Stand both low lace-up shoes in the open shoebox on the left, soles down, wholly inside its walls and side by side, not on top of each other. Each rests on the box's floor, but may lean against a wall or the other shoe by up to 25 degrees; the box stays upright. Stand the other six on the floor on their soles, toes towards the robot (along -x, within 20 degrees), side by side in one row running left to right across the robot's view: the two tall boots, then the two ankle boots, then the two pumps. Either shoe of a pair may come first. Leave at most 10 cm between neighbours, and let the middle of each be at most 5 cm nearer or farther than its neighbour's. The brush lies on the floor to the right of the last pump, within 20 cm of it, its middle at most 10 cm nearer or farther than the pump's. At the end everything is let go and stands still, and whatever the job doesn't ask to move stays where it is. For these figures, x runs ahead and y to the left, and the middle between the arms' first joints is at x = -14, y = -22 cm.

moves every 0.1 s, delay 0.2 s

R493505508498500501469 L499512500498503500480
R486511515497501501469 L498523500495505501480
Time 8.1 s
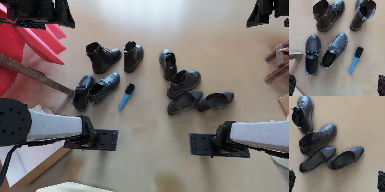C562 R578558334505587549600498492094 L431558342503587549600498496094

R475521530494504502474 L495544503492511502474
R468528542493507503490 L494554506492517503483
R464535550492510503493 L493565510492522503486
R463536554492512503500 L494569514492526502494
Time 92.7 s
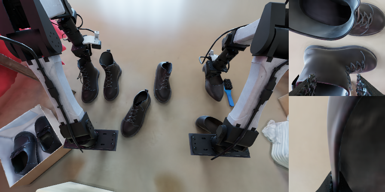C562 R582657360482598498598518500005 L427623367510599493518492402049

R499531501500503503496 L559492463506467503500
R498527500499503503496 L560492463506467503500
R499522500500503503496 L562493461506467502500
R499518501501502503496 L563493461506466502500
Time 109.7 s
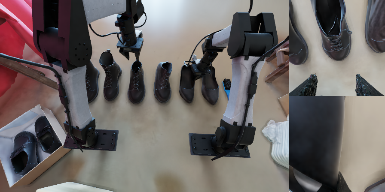C562 R566667362480597485597522508013 L480616361503600497597497477046

R501507498
R501506498
R501504498
R503492498
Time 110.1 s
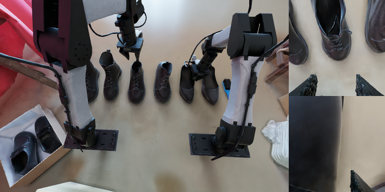C562 R566668362480597486597522508035 L480616361503600497597497477046

R505480498498500499500
R507469497
R509458497497500500500
R509448497497499500500
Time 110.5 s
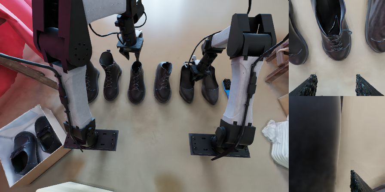C562 R566667362479597484597522508035 L480616361503600497597497476046

R511438499497499500500
R511426492
R510418482
R506408467497500499508
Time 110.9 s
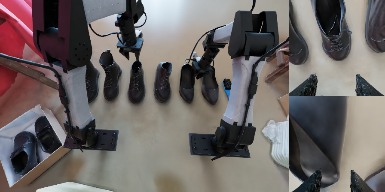C562 R566658363479596483597523508035 L480616361503600497597497476046

R503404457496500499508
R501414455496500499508
R502425457496500499500
R504445465497500499500
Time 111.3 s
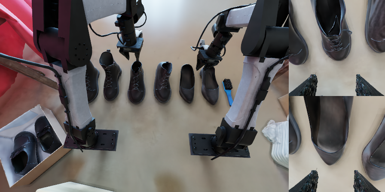C562 R567632359479597486597522509044 L480616361503600497597497476046

R505459472498500499500
R505473478
R505481481
R505484483
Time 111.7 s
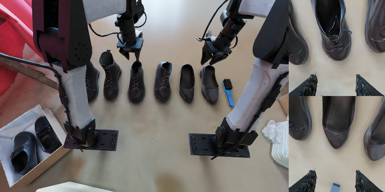C562 R567621354479597487597522509046 L480616361503600497597497476046

R505485484
R505485485
R505485485
R505486488
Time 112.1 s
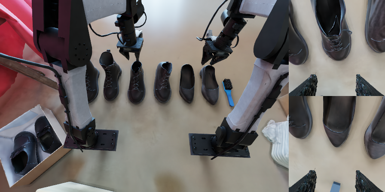C562 R567621353479597486597523509046 L480616361503600497597497476046

R503490492
R502496495
R501501498
R500502499
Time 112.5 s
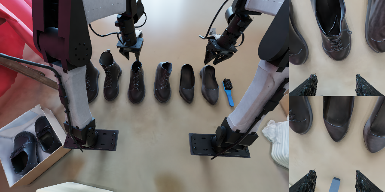C562 R568616350480597486597522508046 L480616361503600497597497476046

R500502501
R500502501
R500502501
R500502501
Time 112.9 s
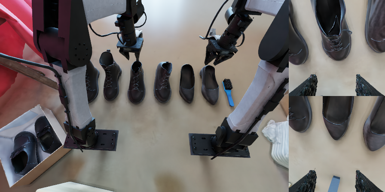C562 R568616350480597485597521509046 L480616361503600497597497476046

R500502502
R500501502
R500501502
R500501502
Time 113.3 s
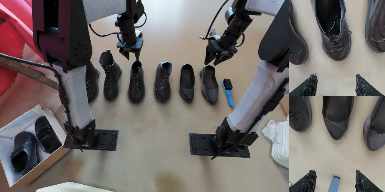C562 R568617350480597485597522508046 L480616361503600497597497476046

R500501502
R500501502
R500501502
R500501502
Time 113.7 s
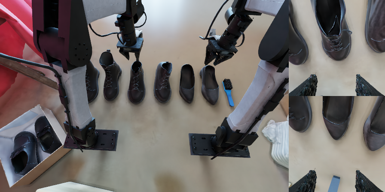C562 R568617350480597485597522508046 L480616361503600497597497476046

R500501502
R500501502
R500501502
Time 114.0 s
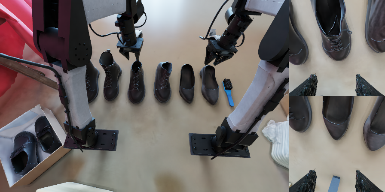C562 R568617350480597485597522508046 L480616361503600497597497476046

done
